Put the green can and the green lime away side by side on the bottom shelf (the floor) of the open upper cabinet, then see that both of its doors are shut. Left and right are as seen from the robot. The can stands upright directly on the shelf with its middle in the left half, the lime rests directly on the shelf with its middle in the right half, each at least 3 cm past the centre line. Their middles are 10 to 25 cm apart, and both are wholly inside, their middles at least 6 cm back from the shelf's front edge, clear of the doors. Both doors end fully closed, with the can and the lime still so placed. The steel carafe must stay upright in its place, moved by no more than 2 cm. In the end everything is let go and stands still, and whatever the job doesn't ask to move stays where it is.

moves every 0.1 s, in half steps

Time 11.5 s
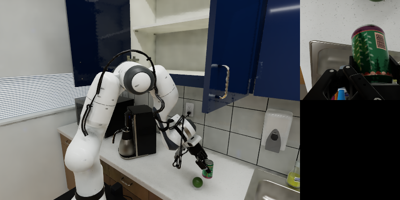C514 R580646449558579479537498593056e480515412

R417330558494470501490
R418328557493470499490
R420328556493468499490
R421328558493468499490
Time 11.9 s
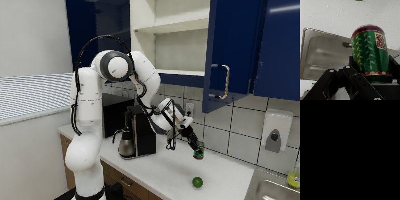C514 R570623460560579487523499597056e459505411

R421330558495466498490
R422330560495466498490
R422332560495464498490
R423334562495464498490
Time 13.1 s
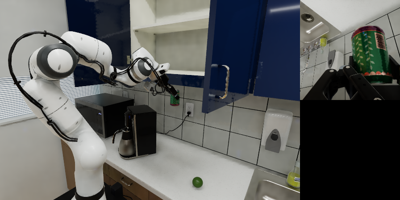C514 R538554490562576518474499596056e417504392

R432342577494464505490
R431344580494462505490
R430344583494462507490
R430344583494462507490
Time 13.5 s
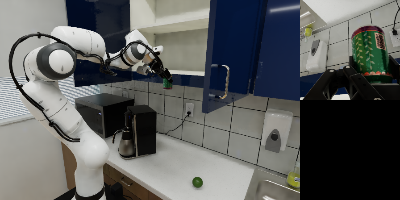C514 R528531499560575527459500591056e417504389

R438350586494464507490
R446358593494464507490
R468384603493466508490
R487404611493470508490
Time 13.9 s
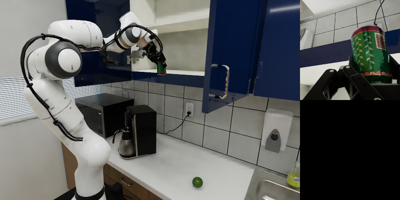C514 R520511508556575535447501585056e421503391

R514432621493474508490
R531452631493478510490
R550474633493482510490
R563488634493486510490
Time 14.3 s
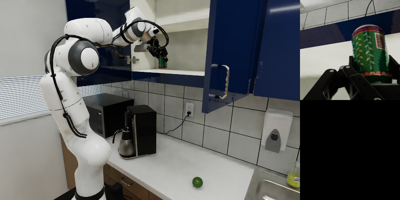C514 R524505523553576538442500581056e432501403

R572498630494488507490
R579500625494490505490
R579502620495490504490
R577502616495492504490
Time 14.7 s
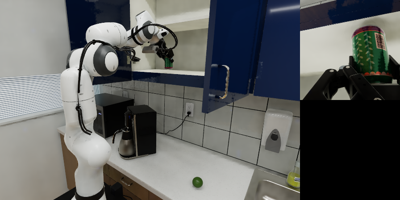C514 R536506537552577538441500580056e445503417

R566508606495492504490
R557514597495492504490
R537522576497492503490
R521526556497492503490
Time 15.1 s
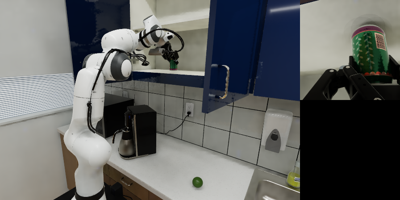C514 R545510548551577538440500580056e455508428

R508522536497494503490
R498512525498494501490
R495502522498494501490
R492498521500494500490
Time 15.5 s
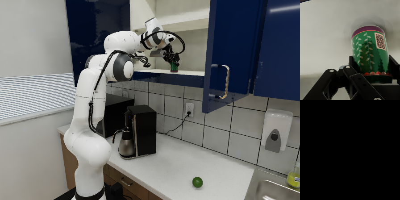C514 R546513549551578537440501580056e457509429

R492498521500494500490
R492498521500494500490
R493498519498494501490
R493500519498494501490
R495500518498494501490
R498500514
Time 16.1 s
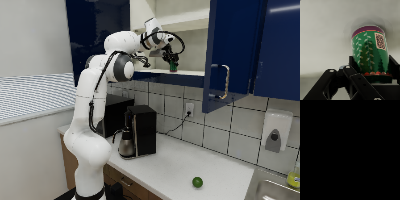C514 R545513551550578538439500579056e457509430

R502500508
hold
hold
R498500496
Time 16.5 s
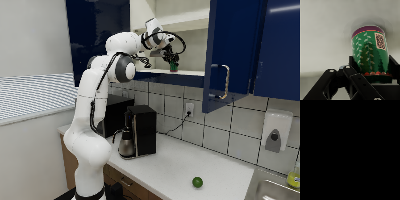C514 R546513552550578538438501578056e458510431

R496500495
R497500497
R497500497
hold
hold
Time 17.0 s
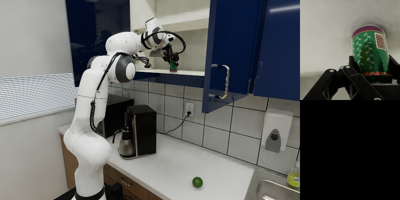C514 R545513552549578538438501578056e458510432

R499500498500500500532
R499500498500500500532
R499500498500500500532
R499504498500500500524
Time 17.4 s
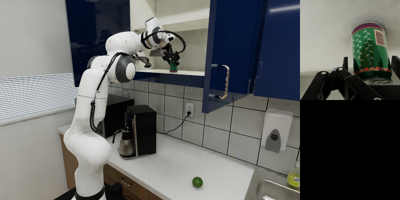C514 R545512552550578538438501578076e458510432

R497508499500500500516
R499508498500500500507
R499508498
R499508498
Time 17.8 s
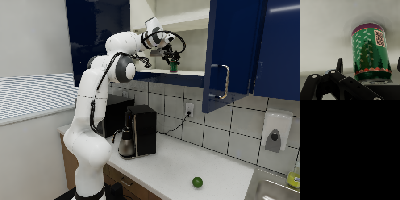C514 R545512552550578538438501578088e458510432

R499506498
hold
hold
hold
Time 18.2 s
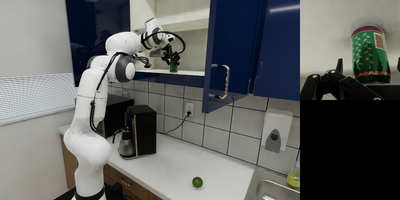C514 R545513552549578538438502578088e458510431

hold
R491494489
R483490481
R470484474
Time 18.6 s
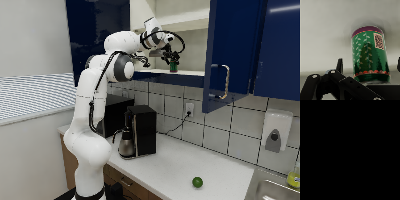C514 R544512551550578538437502578088e456509430

R462482469
R457480464
R454482462
R452484447
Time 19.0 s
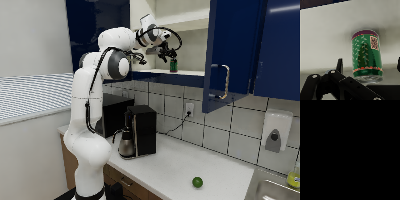C514 R538508546550577539437502578088e451506424

R448484434
R450488411
R454492389
R458498374
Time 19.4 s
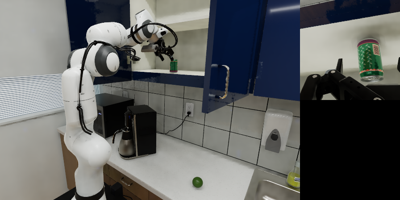C514 R532505535550578538438501579088e443503414

R462504368
R466520368499500503500
R471534373
R482558387499500503500
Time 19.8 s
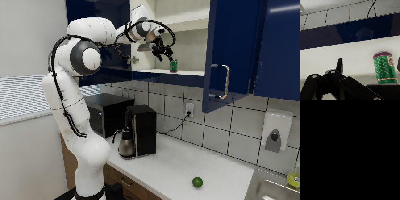C514 R528507516550578537439501579088e431501400

R492576400497500503500
R507608420497502503500
R520630434498502505500
R532650444496502506500
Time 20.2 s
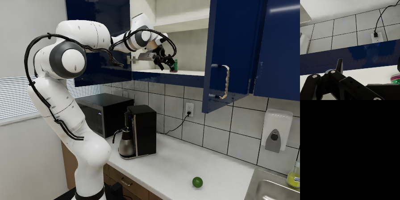C514 R530522502549580535441501581088e424503391

R538660449496504506500
R539660451496504506500
R540658453496504506500
R540654453496504506500
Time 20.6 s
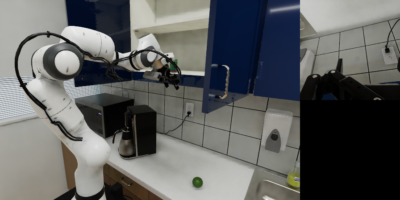C514 R536548494546583531444500583088e423503389

R542650452496504506500
R545650455496504506500
R549650458496504506500
R553652463495504504500
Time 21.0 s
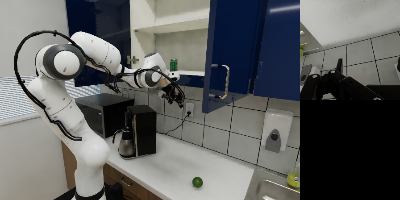C514 R541573485543585528447499585088e425503390

R558654463494504505500
R560656464494504505500
R563656465494504505500
R565656464493504503500
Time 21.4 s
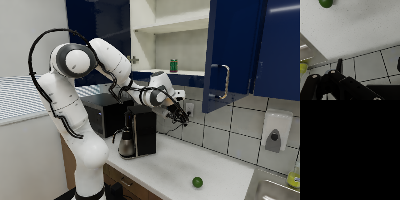C514 R547597477541588526451497587088e434501397

R567658465491502504500
R567660465491502504500
R570662466492502506500
R573664467492502506500
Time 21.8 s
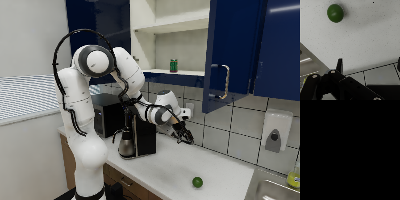C514 R553618470539589522454498589088e446502405

R574666469492504506500
R576668470494504505500
R580670472494504505500
R580664477494504505500
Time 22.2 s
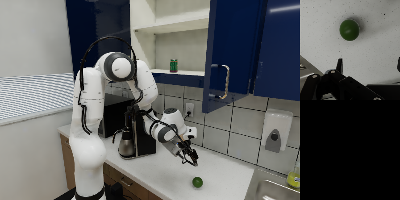C514 R560645460536592517458500591088e466509416

R578658484496502506500
R568630495497502503500
R562606505499500503500
R549566515
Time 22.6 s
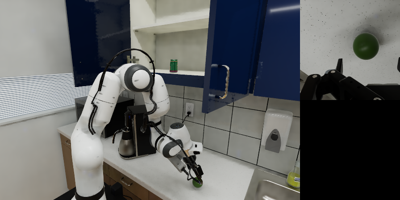C514 R565663455534593514460501592088e482518422

R538536525
R531516525
R527506525
R523504522
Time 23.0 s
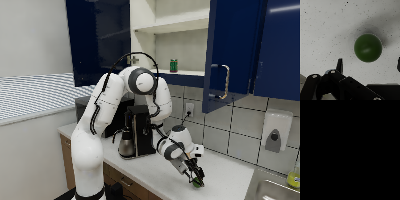C514 R567666455534593514460501592088e485521423

R521506521
R516508517
R511510510
R506510504
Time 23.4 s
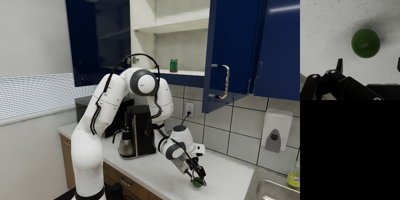C514 R570666458535592515459500591088e486522423

R503506501
hold
R497498499
R496496500
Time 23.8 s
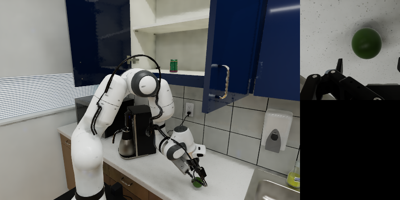C514 R570667458534593515459501591088e487523423

R495496498
R495496498
R495496498
R495496498
R495496498
R495496498
R498514501
R501534502
R504556505
R510576507
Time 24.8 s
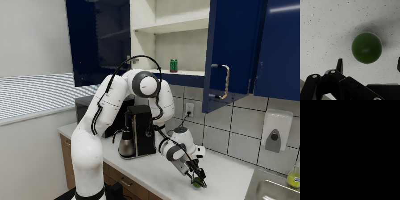C514 R569670457533593514459500591088e488525424

R516584510
R525586515
R525564515
R524544513
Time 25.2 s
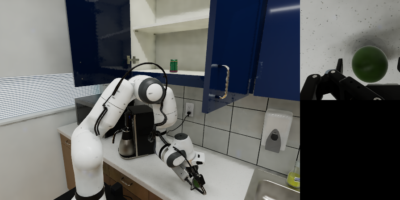C514 R569680458532594514459500591088e494531426

R521524512
R518512511
R516508510
R515508509
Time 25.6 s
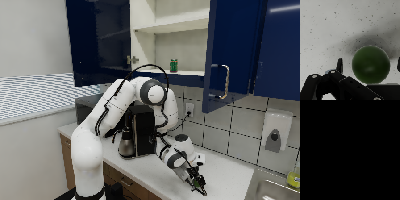C514 R570681458533593514459500591088e495533427

R510510507
R507510506
R503508503
R503504501
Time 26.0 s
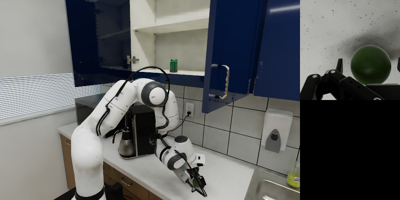C514 R571682459534593515458500591088e496534428

hold
R501496497
R501496497
R498496496
R498496496
R498496496
R497496499
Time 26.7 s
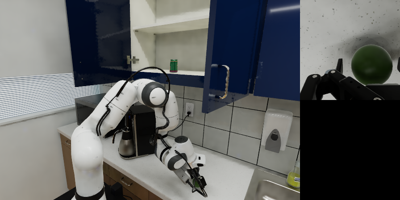C514 R572682459534593515459501591088e496535428

R497496499
R496496500
R497496499
R497496499499500503460
R497496499499500503460
R497496499499500503460
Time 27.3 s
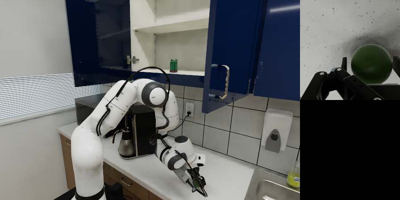C514 R572682459534593515458501591071e496535428

R497498499499500503460
R495500498499500503460
R495500498499500503460
R495502498500500500460
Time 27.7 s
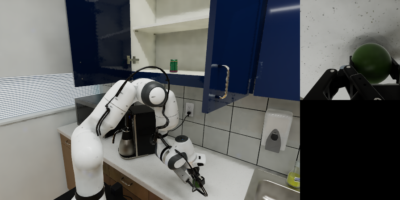C514 R572682459534593515458501591054e496534428

R497502499500500500460
R497502499500500500460
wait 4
R500484500
R500468500
R500436500
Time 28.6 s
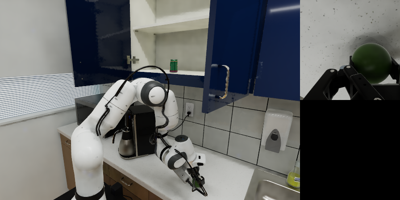C514 R572681459534593515459501591054e495533427

R500408500
R498368501
R496338500
R493318499
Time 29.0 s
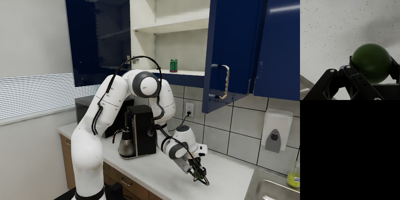C514 R573664460534593515459501591054e486523423

R488308499
R483306501
R477310504502498499490
R471314513503496497490
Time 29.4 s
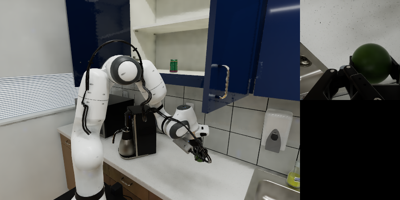C514 R573640460534593515458501591054e470510416

R467318519502494495490
R462322528504492494490
R460324533504490494490
R459324536504490494490
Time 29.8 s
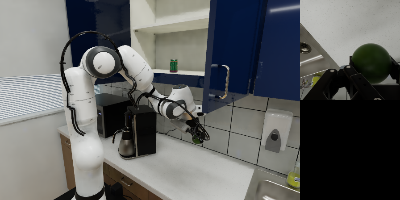C514 R568610464536592518455500589054e450503407

R460324538506490493490
R464322543505490491490
R468322545505490491490
R471322548505490491490
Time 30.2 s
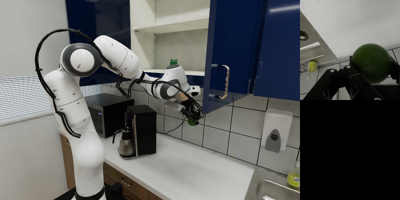C514 R562588469538590521451500587054e436501401

R474322549506490493490
R477322550506490493490
R478320552506490493490
R478320554506488493490
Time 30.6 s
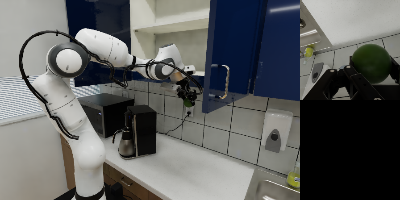C514 R556559474541588525447501585054e427502396

R477322555506488493490
R479322556506488493490
R480322557506488493490
R490334564506488495490
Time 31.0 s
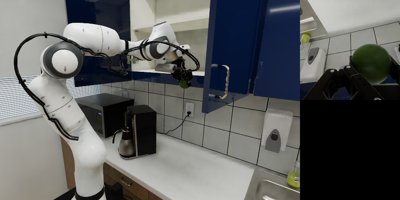C514 R551537479543586528443501582054e424502394

R498348569505488496490
R519376581505490496490
R539398594503492497490
R563430610502492499490
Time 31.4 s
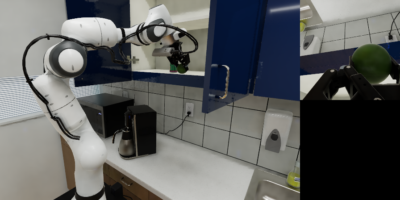C514 R548515487545583533440501580054e428502397

R583452620
R599474626
R608488626
R612498625
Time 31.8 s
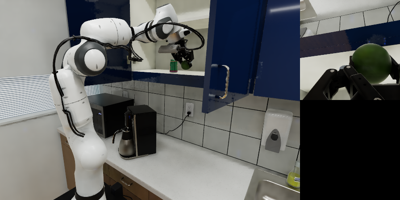C514 R557512501543584534438501578054e442502407

R614502624
R610500621
R609500618
R598506605
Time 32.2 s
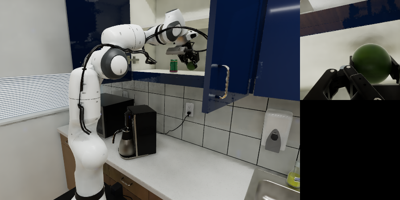C514 R569515515543584533438501578054e457506418

R590514595
R573522572
R555524554
R538520535
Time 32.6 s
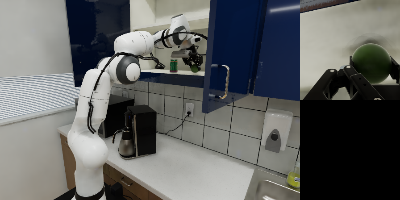C514 R576519523542585532438501578054e466511426

R529514524
R523504520505500496490
R522500519505500496490
R522500519505500496490
R522500519505500496490
R522500519505500496490
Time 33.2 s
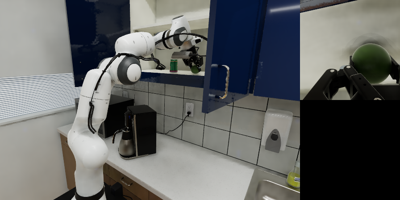C514 R577520524542585532438501578054e467512427

R522500519505500496490
R519500518
R517502512
R512500508
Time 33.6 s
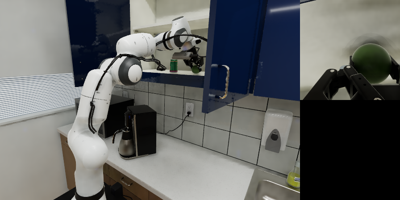C514 R578520525543584534438501578054e468513428

R508500503
R504500500
hold
hold
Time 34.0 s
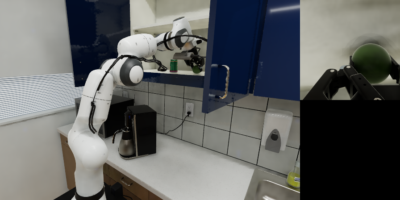C514 R579520526544583534438500579054e469513428

hold
hold
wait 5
R497500499500500500534
R497500499500500500534
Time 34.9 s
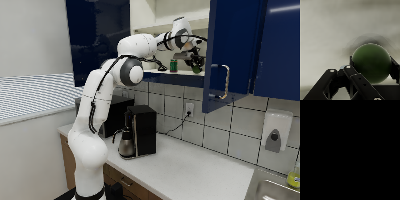C514 R579520526544583534438500579058e469513428

R497500499500500500534
R497500499500500500525
R497500497500500500517
R497500497500500500508
